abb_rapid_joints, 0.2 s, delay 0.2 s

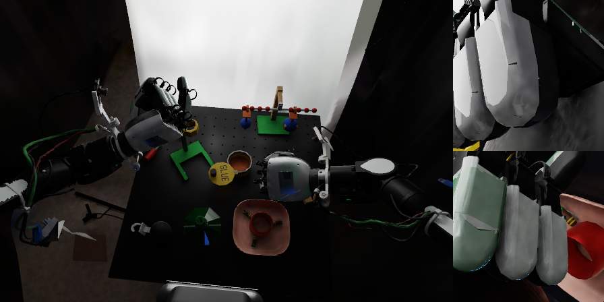R joints -30 -64 82 -84 57 -45, 474 -123 62, 14 13 -98, 7 -99 -12, 28, tips 38 99 70, 40 45 75, 24 75 5, 40 72 -8, 55 71 -20. L joints 35 -63 81 38 -70 121, 561 130 270, 98 -17 -13, -13 -95 30, 49, tips 17 -109 82, 17 -35 85, 14 -73 18, 31 -74 7, 48 -74 -3. Camera 138 -16 740, 51 3 -86, 7 -100 1
T_ROB_R: MoveAbsJ [-30.2,-64.2,82.1,-83.8,56.6,-45.0], vmax, fine, tool0;
T_ROB_R: g_MoveTo 28.2;
T_ROB_R: Set_thumb [38.4,98.8,70.0];
T_ROB_R: Set_index [39.6,45.4,74.8];
T_ROB_R: Set_middle [24.1,74.7,5.4];
T_ROB_R: Set_ring [39.9,72.2,-7.8];
T_ROB_R: Set_little [55.2,70.5,-19.6];
T_ROB_L: MoveAbsJ [35.3,-62.9,81.0,37.5,-69.8,121.4], vmax, fine, tool0;
T_ROB_L: g_MoveTo 48.9;
T_ROB_L: Set_thumb [16.8,-109.2,82.2];
T_ROB_L: Set_index [16.7,-34.7,84.7];
T_ROB_L: Set_middle [14.3,-73.2,17.7];
T_ROB_L: Set_ring [30.8,-73.5,7.3];
T_ROB_L: Set_little [47.8,-73.7,-2.9];

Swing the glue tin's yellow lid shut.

T_ROB_R: MoveAbsJ [-20.3,-72.2,88.2,-92.9,54.9,-16.7], vmax, fine, tool0;
T_ROB_R: g_MoveTo 35.5;
T_ROB_R: Set_index [39.6,45.2,74.9];
T_ROB_L: g_MoveTo 54.4;
T_ROB_L: Set_thumb [16.9,-108.5,82.1];
T_ROB_L: Set_index [16.8,-35.1,84.7];
